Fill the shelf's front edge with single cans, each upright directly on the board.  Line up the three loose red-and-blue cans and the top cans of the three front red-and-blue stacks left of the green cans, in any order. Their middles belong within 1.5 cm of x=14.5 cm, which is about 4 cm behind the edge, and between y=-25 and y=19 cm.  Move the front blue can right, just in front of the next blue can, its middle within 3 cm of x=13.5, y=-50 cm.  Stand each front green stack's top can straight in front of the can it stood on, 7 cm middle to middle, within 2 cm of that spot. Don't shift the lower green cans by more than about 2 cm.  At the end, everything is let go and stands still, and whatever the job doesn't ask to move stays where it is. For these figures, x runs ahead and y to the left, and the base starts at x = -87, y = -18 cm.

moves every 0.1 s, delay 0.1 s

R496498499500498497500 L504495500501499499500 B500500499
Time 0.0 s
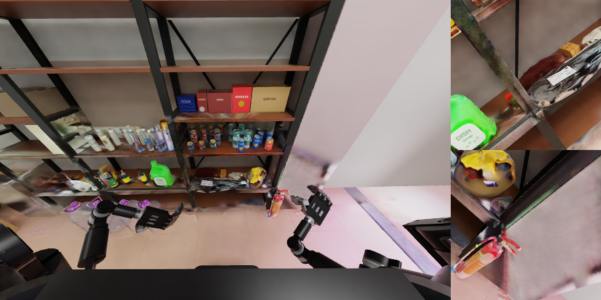C536 R620685375482575564402491483114e613647266 L392697361466532589594507533114e380647269 E500536

R493494500501496493500 L506489501502498497500
R487490499502493487500 L514479500503498494500
R482487498503491482500 L520470499504497492500
R476484496503488477500 L527461499506496490500
R472482496503486474500 L530457500507496488500
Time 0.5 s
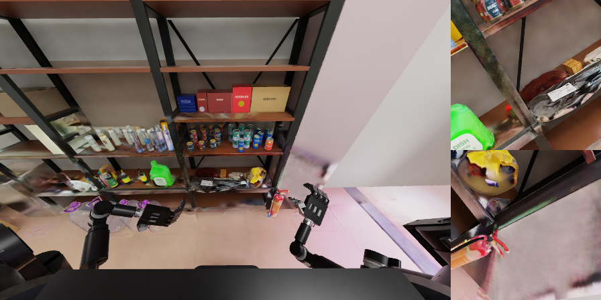C536 R614682373491577563405512472114e616647265 L399686361466530589593497536114e386648267 E500536

R472482496503485473500 L532454500508496487500
R471482495504484473500 L533453499507495487500e522501488
R471481495504484472500 L533454499507495488500e520500487
R471481495503485472500 L532454500508496488500
R472481495503485473500 L528460499506496489500
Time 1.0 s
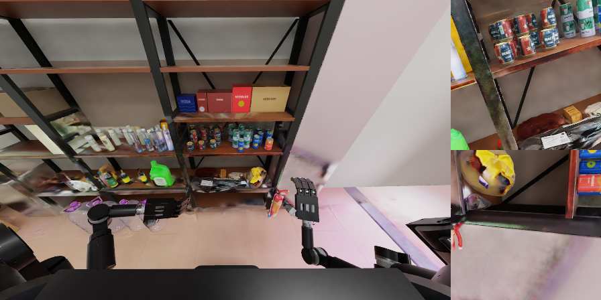C536 R599673371512573567434557450114e630644266 L417662359466527590586471541114e398648262 E500536

R472482494503484473500 L523466500505497491500
R472482495504484473500 L516476500504498494500e510499493
R472483495504484473500 L510485501503498495500e503500492
R473482495503485473500 L503494501501498498500
R473482495503485473500e534474505
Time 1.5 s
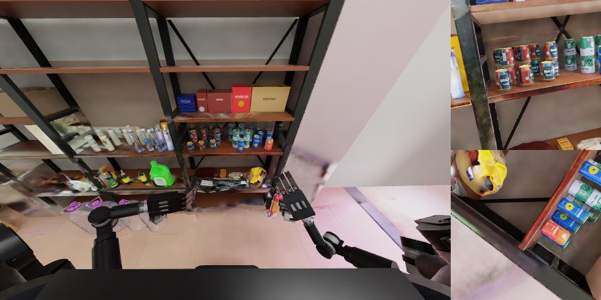C536 R583665368526560576487580441114e651633270 L427648359466524591580457542114e406647258 E500536

R473482495504485473500e531473506
R474482495504485472500
R474482495504485472500 Le492502497
R473482495504485472500 Le490502496
R474481497504485472500
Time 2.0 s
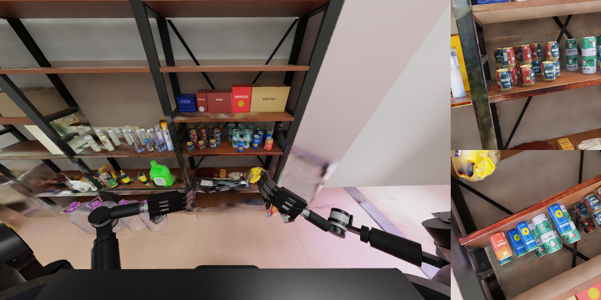C536 R569659362528543586544574449114e667621274 L429651358465524591580457542114e407650256 E500536

R475480498505485473500
R479480500506487476500e504481526
R482479503508489480500e497491520
R486484502507492484500
R488485503507494486500e494501513
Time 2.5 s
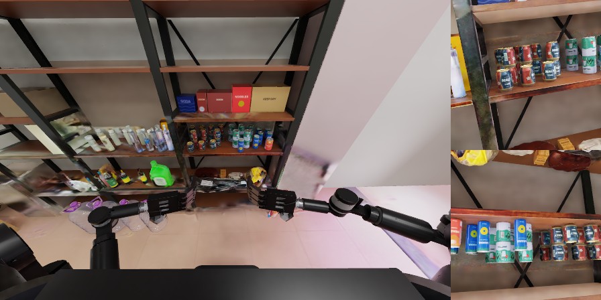C536 R555650361521532592579550465114e670608288 L427648359465524590579457542114e404648257 E500536

R493488503506496492500 Le494501498
R498493503505498497500 Le494501498
hold
hold
hold
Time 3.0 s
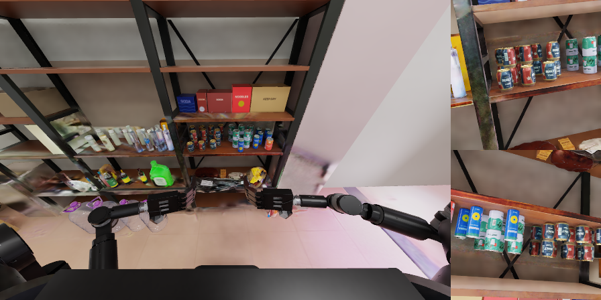C536 R553647362519525595585544471114e669608292 L427648359465524590579457543114e403648257 E500536

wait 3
B505500500
B510500500
B515499500
B519499500
B520499501
B520499501
B520499500
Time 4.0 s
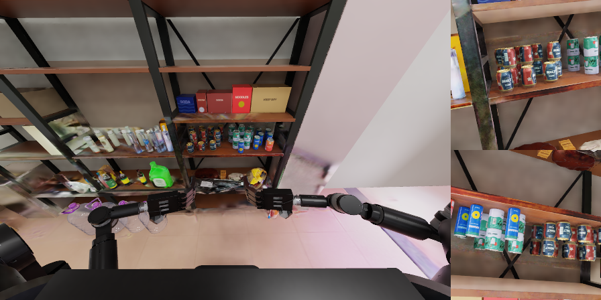C536 R553650362519525595585544472114e669611292 L427651359464524590579457543114e403651256 E500536

B520498500
B520498500
B520498501
B520498501
B520498501
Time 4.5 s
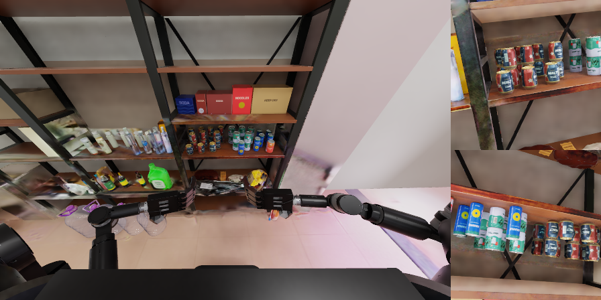C536 R553649361519525595585544471114e669610290 L427650359465524590580457542114e403650256 E500536

B519498500
B519498500
B519498501
B520498501
B520498501
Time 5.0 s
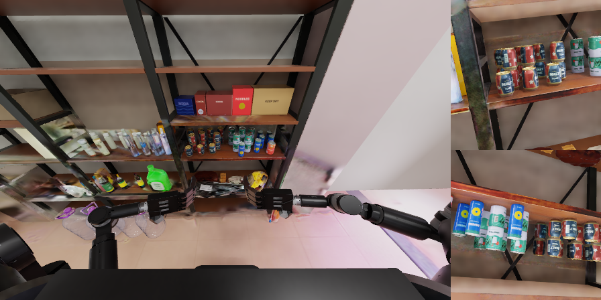C536 R554648363517525595586544473114e672610295 L429650358463524590579457544114e407649255 E500536

B520498501
B520498500
B520498500
B520498501
B520497501
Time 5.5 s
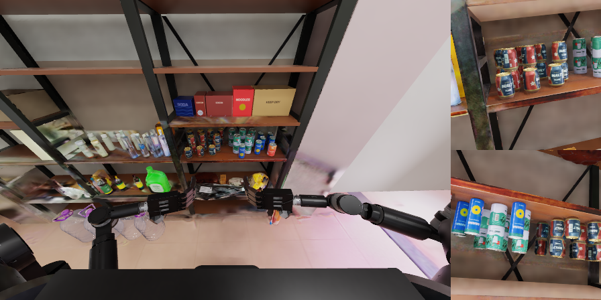C536 R553650363518525595585544473114e670612294 L427652358463524590579457544114e405651255 E500536

B520497501
B520497501
B520498501
B520498501
B519498501
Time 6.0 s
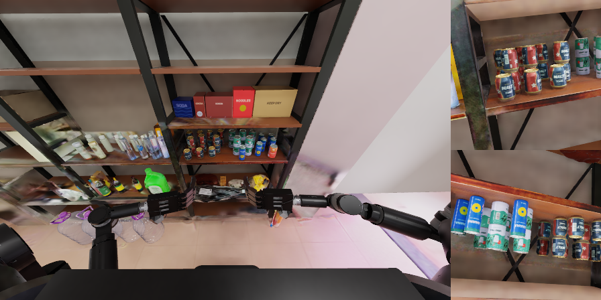C536 R555647363518525595585544472114e671609294 L429649360464524590579457543114e406648257 E500536

B519498501
B519498501
B520498500
B520498500
B520498501
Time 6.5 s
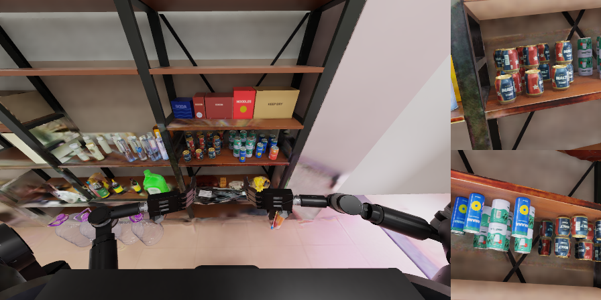C536 R551649365519525595585544472114e668610294 L426650361464524590579457543114e402650258 E500536

B520498501
B520498501
B520497501
B520497500
B520497501
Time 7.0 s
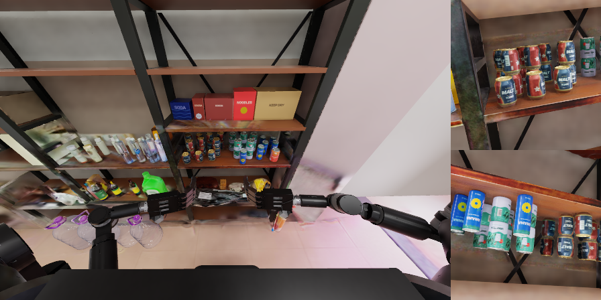C536 R556644360519525595585544471114e671606290 L430646358465524590579457543114e406645255 E500536

B520498501
B520498501
B520498500
B520498501
B519498501
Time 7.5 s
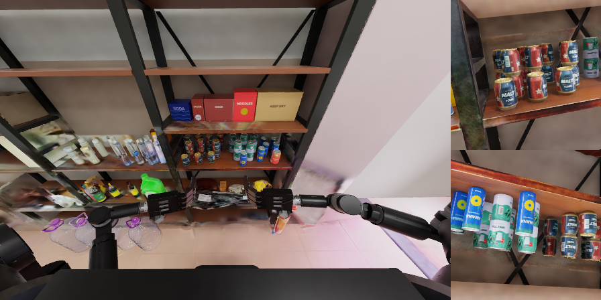C536 R555646362520525595585544470114e670607290 L429647361466524591580457541114e404647259 E500536

B519498501
B519498501
B520498501
B520498501
B520498501
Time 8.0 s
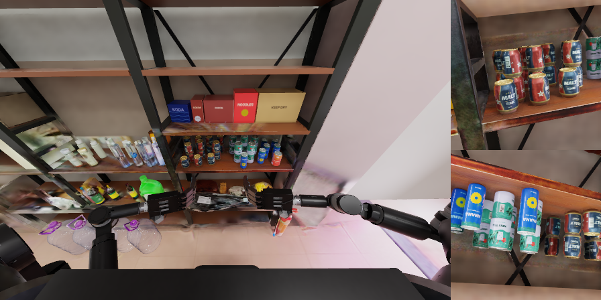C536 R558652358519525595585544472114e674613288 L432653355464524590579457543114e409653252 E500536

B520497500
B520497500
B520497501
B520498501
B520498501
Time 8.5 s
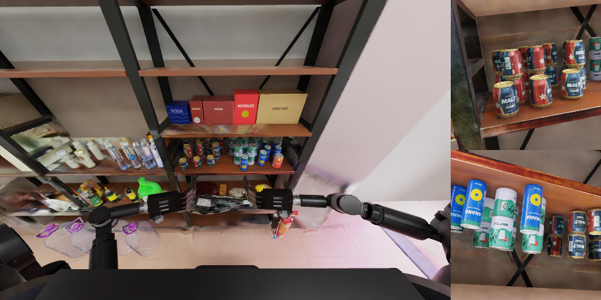C536 R554648363519525595585544471114e670610293 L429650360465524590579457543114e405649257 E500536

B520498501
B520498501
B520498501
B519498501
B519498501
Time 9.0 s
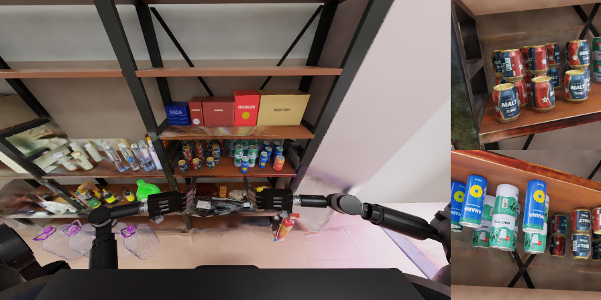C535 R554647358519525595585544471114e670608288 L428648356465524590579457543114e405648253 E500536

B519498501
B520498501
B520498500
B520498500
B520497501
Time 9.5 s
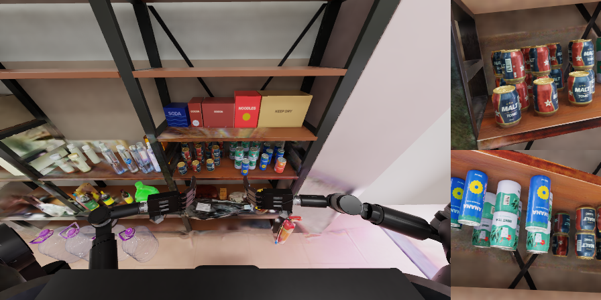C536 R552647362519525595585544472114e668609291 L426648359464524590579457543114e403648255 E500536

B520497501
B520497501
B520498501
B520498501
B520498501
